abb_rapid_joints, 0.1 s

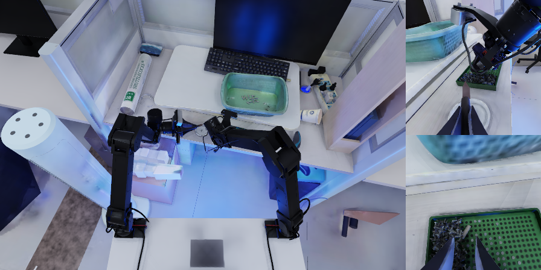R joints 38 118 72 -11 40 47, 432 -98 -24, 69 -25 -68, -35 -94 -1, 23. L joints -9 134 66 53 73 23, 430 54 -4, 11 -99 -8, -99 -10 -9, 11. Camera -134 29 873, 51 -2 -86, 0 -100 2
T_ROB_R: MoveAbsJ [38.1,117.7,71.9,-11.0,39.7,47.2], vmax, fine, tool0;
T_ROB_R: g_MoveTo 23.3;
T_ROB_L: MoveAbsJ [-8.9,133.7,66.4,52.7,72.5,22.7], vmax, fine, tool0;
T_ROB_L: g_MoveTo 10.6;

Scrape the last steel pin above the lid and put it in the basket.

T_ROB_R: MoveAbsJ [38.3,117.9,72.1,-10.9,39.9,47.2], vmax, fine, tool0;
T_ROB_R: g_MoveTo 22.0;
T_ROB_L: MoveAbsJ [-8.7,134.0,66.2,52.8,70.7,22.1], vmax, fine, tool0;
T_ROB_L: g_MoveTo 0.0;
